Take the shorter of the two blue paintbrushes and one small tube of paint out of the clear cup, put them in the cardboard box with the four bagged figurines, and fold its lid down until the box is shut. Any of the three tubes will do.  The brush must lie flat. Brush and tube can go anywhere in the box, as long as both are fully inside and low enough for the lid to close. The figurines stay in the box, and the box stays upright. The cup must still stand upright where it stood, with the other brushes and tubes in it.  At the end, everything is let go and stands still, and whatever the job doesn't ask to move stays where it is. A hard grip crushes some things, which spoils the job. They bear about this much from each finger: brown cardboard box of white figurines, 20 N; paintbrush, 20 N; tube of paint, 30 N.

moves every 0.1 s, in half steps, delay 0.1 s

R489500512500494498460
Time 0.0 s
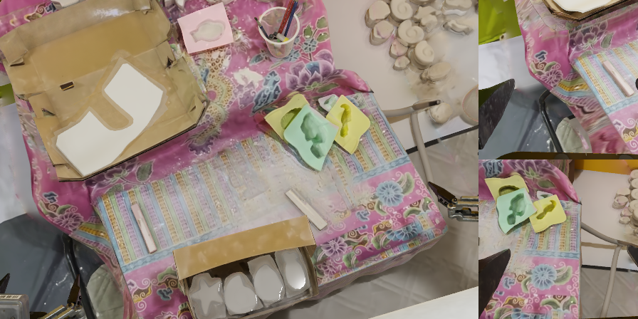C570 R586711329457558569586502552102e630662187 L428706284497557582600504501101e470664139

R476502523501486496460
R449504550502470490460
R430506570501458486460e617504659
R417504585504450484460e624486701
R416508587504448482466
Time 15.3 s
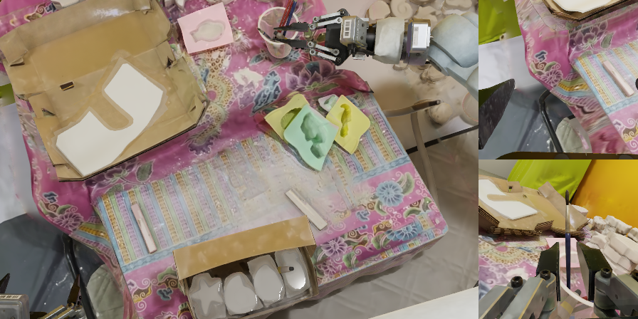C570 R512700383402513513506454589017e633662300 L428706284497557582600504501101e470664139

R478500507
R487502503
R493504503500500500488
R495502503500500500488
R500500502500500500492
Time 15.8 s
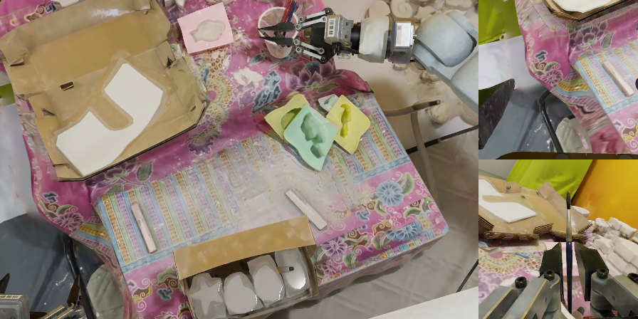C570 R507701384402512513506455589005e629666301 L428706284497557582600504501101e470664139

Re499508496
Re499508496
hold
R499502498500500500507
hold
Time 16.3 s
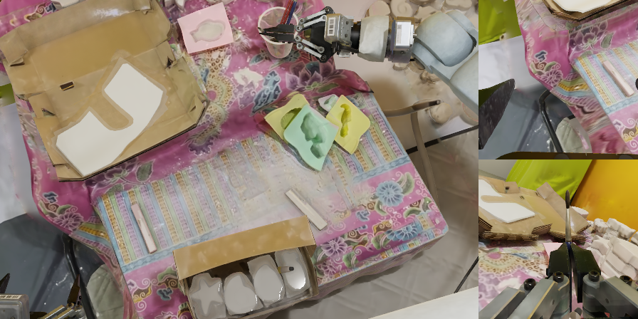C570 R507701384402512513506454589004e629667300 L428706284497557582600504501101e470664139

hold
hold
hold
R499490498
R497482495
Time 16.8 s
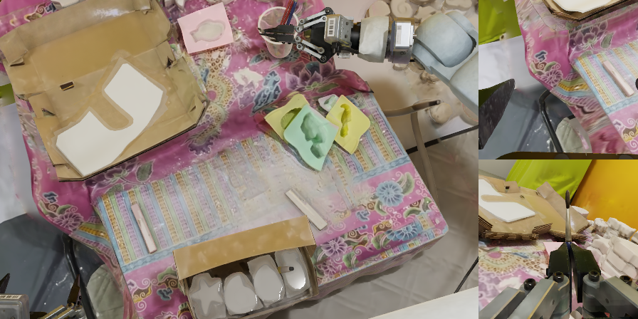C570 R507701384402512513506455589004e629666300 L428706284497557582600504501101e470664139

R494462488
R493444484
R492424482
R492414482e523486489
R496418491e516490491
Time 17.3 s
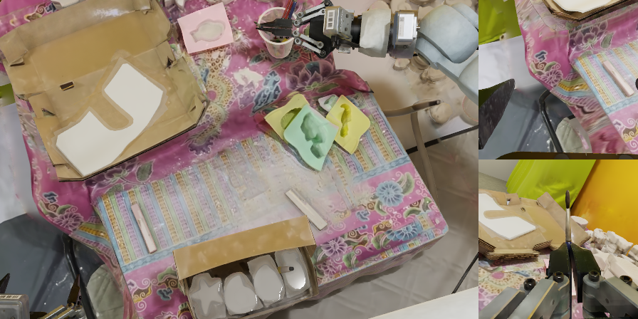C570 R505687381402513514507455589004e633663299 L428706284497557582600504501101e470664139

R499428494
R500450498
R500464500
R500484498
R502494500
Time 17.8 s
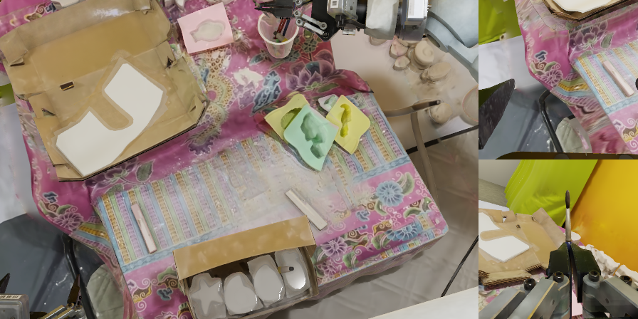C570 R505677380402512513506454589004e636661298 L428706284497557582600504501101e470664139

R504496501
R504496501
R503496503
R502496500
hold
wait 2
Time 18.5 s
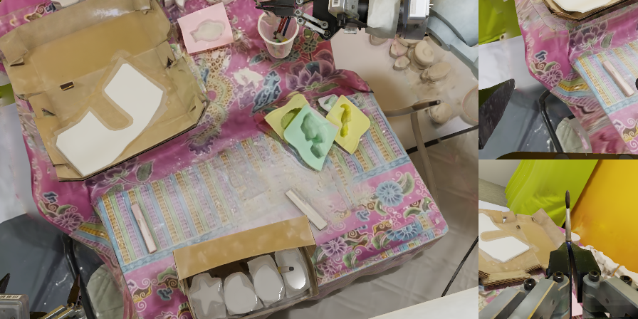C570 R505676380402512513506454589004e637659298 L428706284497557582600504501101e470664139

hold
R500500484497498493500
R499500467496494489500
R495496425493486478500
R492498391487480466500
R487494370487482466500
R486498363487488466500
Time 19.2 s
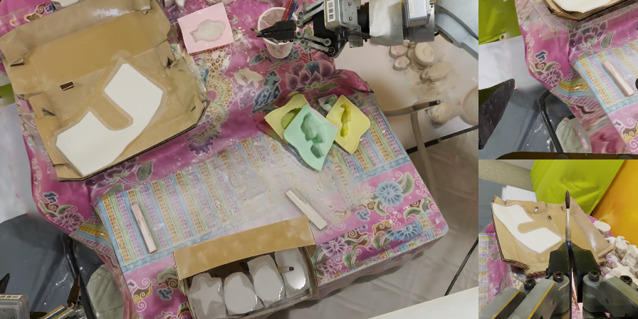C570 R505676361406535502488464592004e642653297 L428706284497557582600504501101e470664139

R484510355485492468500e520488484
R482510356486496470500e511498486
R481514358486500472500
R483514361485502474500
R481516360485502474500
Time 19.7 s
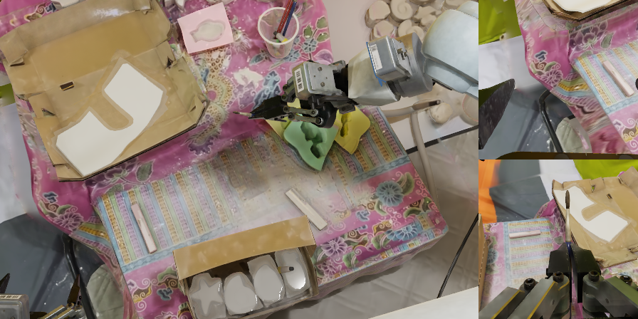C570 R502681330419558496481481596004e645648295 L428706284497557582600504501101e470664139

R481518360485504474500
R479518360487504475500e484310578
R497536364490510465500e452264592
R506552351489512458500e412286599
R513564345490512453500e371322604
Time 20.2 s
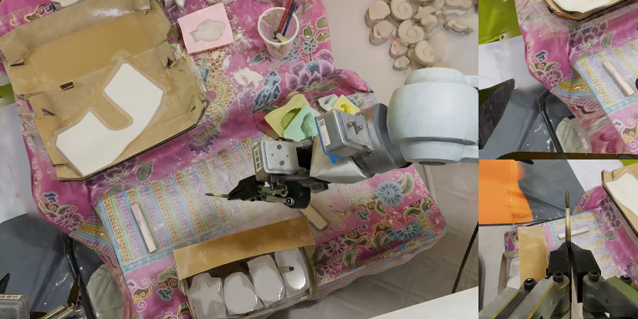C570 R494684297431571490485499599004e634626309 L428706284497557582600504501101e470664139

R525582356495508450500e339378600
R520584371500502455500e313430590
R514590403509494463500
R509596434515490471500
R517606473520484476500
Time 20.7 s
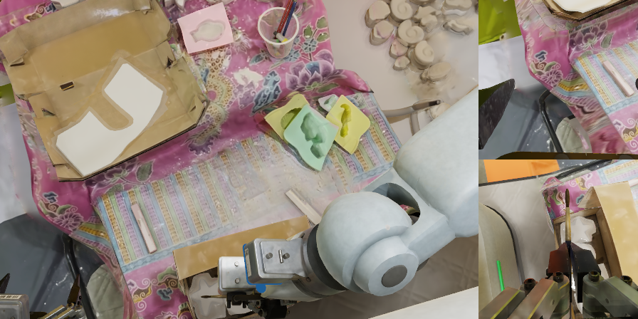C570 R498706269460591494487501599004e596607328 L428706284497557582600504501101e470664139

R521612505525480479500e371504509
R526614529527482482500e383498500
R526610539528480484500
R524604538526482485500
R522598528522484487500
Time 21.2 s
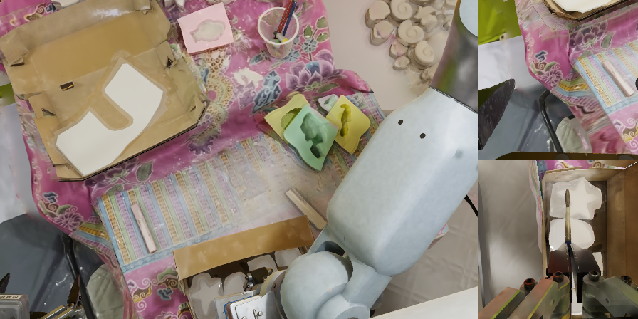C570 R502730274472595509470482594004e569610331 L428706284497557582600504501101e470664139

R512574517512492491500e446536492
R504552507503498495500e468526495
R497530505
R500520502
R498510500500500500514
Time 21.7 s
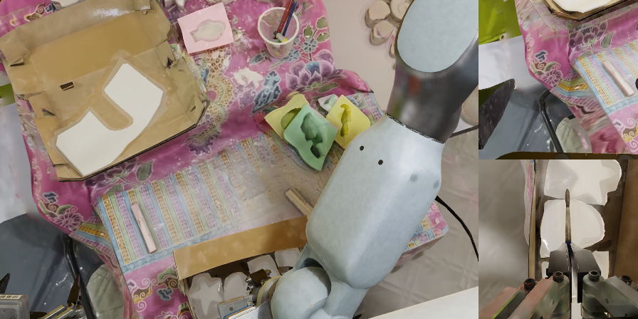C570 R504744278476596515464477590004e560618330 L428706284497557582600504501101e470664139

R500506498500500500514
R500504498500500500510
hold
hold
hold
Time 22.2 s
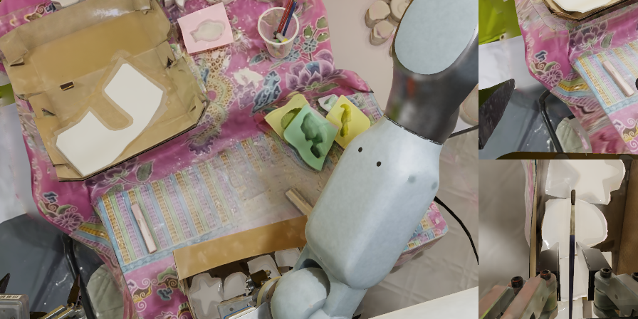C570 R504745278477596515464477591017e560618330 L428706284497557582600504501101e470664139

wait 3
R500488498
R505476495
R503450486495488511500
R501430480489476520500
R502424476484468525500
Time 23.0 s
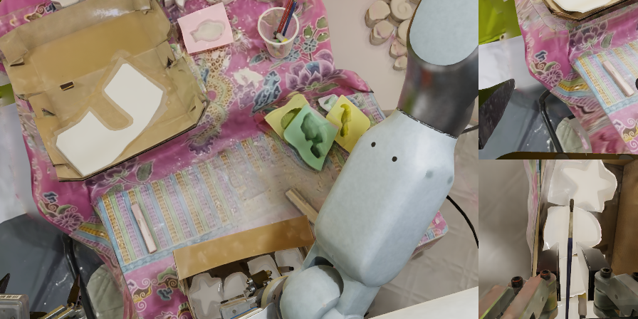C570 R503738275470595511460477589017e565613330 L428706284497557582600504501101e470664139

R497426477483462531500
R496420491478476534500
R493414504471492536500
R486418525468512534500
R489428540466528525500
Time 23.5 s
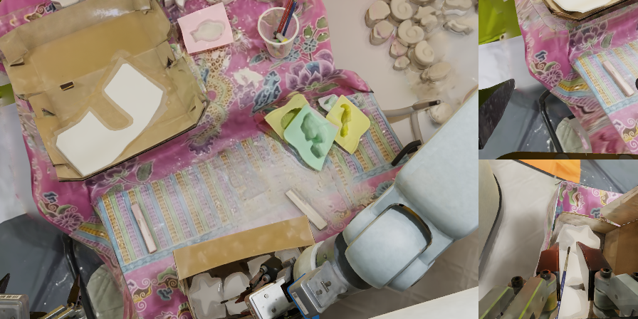C570 R500717271441579483449481584017e595596326 L428706284497557582600504501101e470664139

R484438550467538519500e625520463
R483446554466542513500e607532465
R481460557469544501500
R481472565472544489500
R484492570479538477500
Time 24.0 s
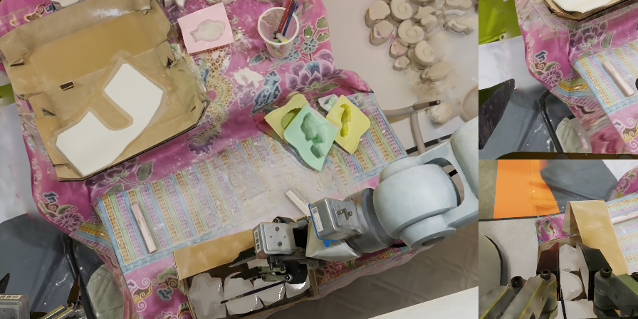C570 R496704283429568484485507599017e618597319 L428706284497557582600504501101e470664139

R484508576483532465500e461486516
R485518573487526458500e433480525
R483524572488524456500
R484536568491520459500
R486544569492520463500
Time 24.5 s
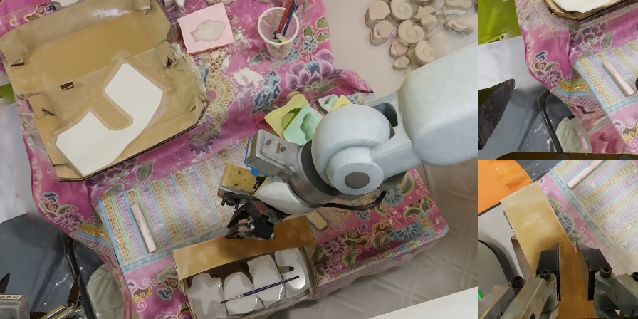C570 R495710300454588488518522596017e605593323 L428706284497557582600504501101e470664139

R496550528494512480500e419486512
R502552492e451498507
R521536452501498496500
R527516426
R526512416
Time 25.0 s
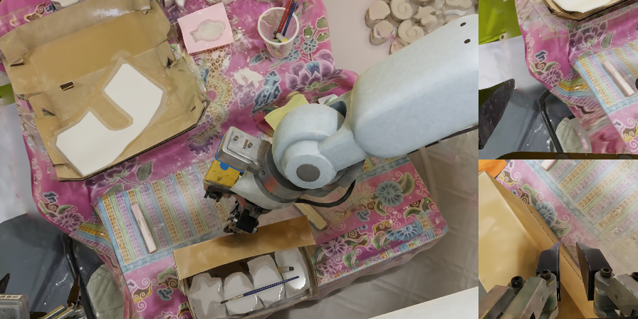C570 R496721299465593490528521594017e589592327 L428706284497557582600504501101e470664139

R525520418500496498500
R525538426
R523548429500494498500e479558518
R520554447e485568519
R512552456
